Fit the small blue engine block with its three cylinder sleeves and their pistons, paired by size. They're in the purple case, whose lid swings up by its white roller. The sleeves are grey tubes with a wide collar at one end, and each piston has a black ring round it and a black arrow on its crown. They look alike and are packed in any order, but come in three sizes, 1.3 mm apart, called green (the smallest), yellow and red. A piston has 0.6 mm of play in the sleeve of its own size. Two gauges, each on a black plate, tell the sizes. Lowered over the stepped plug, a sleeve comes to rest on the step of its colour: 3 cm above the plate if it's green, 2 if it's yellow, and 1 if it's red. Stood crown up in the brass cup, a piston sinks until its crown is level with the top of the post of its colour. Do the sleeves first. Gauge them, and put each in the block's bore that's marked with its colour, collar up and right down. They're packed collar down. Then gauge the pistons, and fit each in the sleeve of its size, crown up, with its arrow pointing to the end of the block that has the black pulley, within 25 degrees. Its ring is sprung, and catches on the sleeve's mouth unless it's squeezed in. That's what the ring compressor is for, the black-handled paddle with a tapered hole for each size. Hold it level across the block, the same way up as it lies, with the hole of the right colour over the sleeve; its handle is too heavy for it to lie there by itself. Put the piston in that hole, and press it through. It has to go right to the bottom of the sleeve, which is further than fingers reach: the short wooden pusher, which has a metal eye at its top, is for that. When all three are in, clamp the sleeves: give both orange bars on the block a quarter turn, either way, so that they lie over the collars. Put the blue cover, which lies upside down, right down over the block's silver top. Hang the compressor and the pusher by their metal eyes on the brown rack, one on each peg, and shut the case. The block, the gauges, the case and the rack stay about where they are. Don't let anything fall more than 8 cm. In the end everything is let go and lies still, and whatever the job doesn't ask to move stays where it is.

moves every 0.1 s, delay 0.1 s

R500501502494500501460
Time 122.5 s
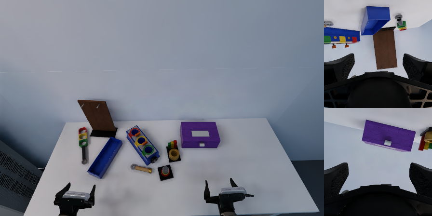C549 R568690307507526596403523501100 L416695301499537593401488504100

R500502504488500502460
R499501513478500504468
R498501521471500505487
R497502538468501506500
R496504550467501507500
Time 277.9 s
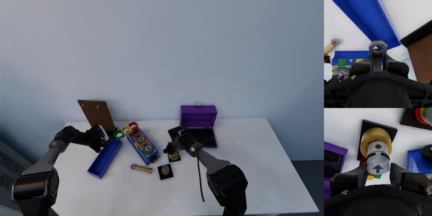C549 R519711360485591538409502459035 L424700355537587531438498579018

R504508498513501505490
R503508496512501505490
R502510497507500503490
R502509498504500502490
R501510498
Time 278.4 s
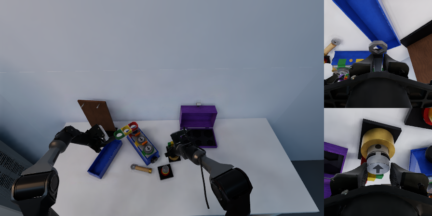C549 R520713359479584550409502459035 L424700355537587531438498579018

R500500500500500500490
hold
hold
hold
hold
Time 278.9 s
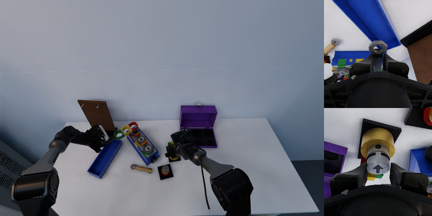C549 R520713359479584550409502459035 L424700355537587531438498579018

R500502500500500500514
R500502500500500500512
R500502500500500500507
hold
hold
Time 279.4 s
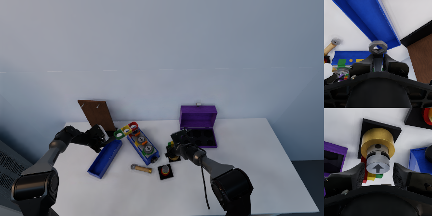C549 R520713359479584550409502459046 L424700355537587531438498579018

hold
R501501500507500502500
R501500500514500504500
R501499498520500507500
R501494499525499509500
R500492500521499509500
R498491501516498508500
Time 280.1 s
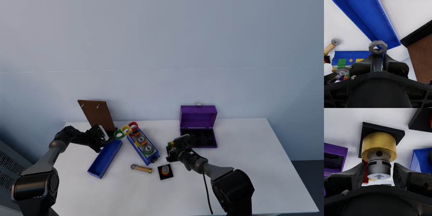C549 R521714358473571565408502460046 L424700355537587531438498579018

R499491501509498505500
R501494501505499503500
R503497500
R503498500
R504498499
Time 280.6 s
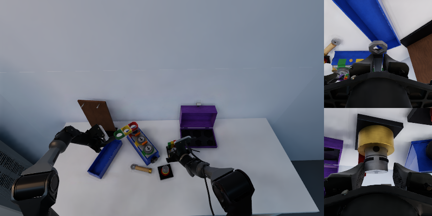C549 R520712358468562572409500459046 L424700355537587531438498579018

R504499499
R503499499
R501497500
R500497501
R500498501
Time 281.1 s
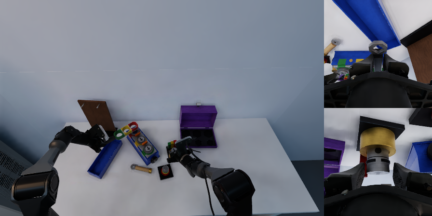C549 R521712358468562572409501459046 L424700355537587531438498579018

hold
hold
R500499500500500500478
R500499500500500500478
R500500500500500500489
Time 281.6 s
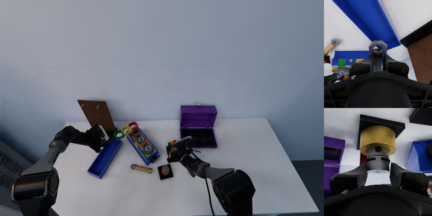C549 R521712358468562572409501459036 L424700355537587531438498579018

R500500500500500500490
R500500500500500500489
hold
R500492501 L501503500
R500485501 L501507499
R495475504 L501511499
R491468506501499500490 L502513498
R470463517502496500490 L501515498
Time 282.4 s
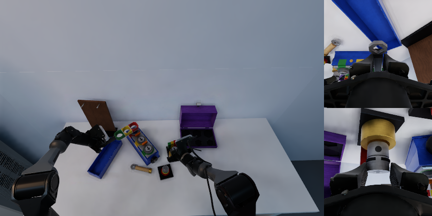C549 R521706359469562572409501460036 L425702354538587531438499579018

R451461526502493499490 L502515498
R435463533501491499490 L502515497
R430470536498491499490 L502515497
R428477536496492499490 L502511498
R427480535496493499490 L501507498
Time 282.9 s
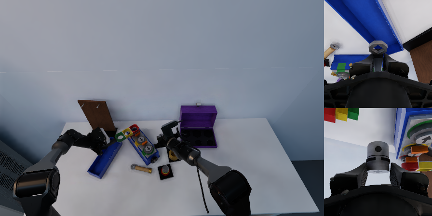C549 R497691372461561569414503450036 L425707354538587531438499579018

R426482534497493500490 L501504498
R426482534497493501490 L501503498
R433489530497494502490 L501503498
R441495524497494502490 L501503498
R462507514497496500490 L501503498
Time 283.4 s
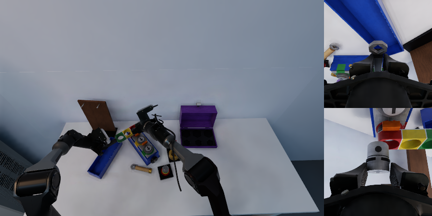C549 R470685386456562565418501443036 L425707354538587531438498579018

R477515505496497499490 L500502498
R488512499497498499490
R492505498
R493498497
R492495497
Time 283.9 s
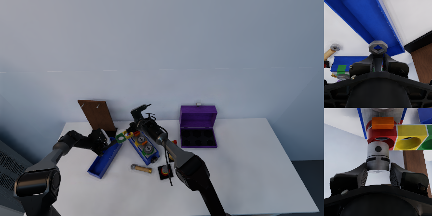C549 R464691389456565562419500442036 L425708353538587531438499579018

R492495497
R492495497
R494496498
R496499498
R498501499
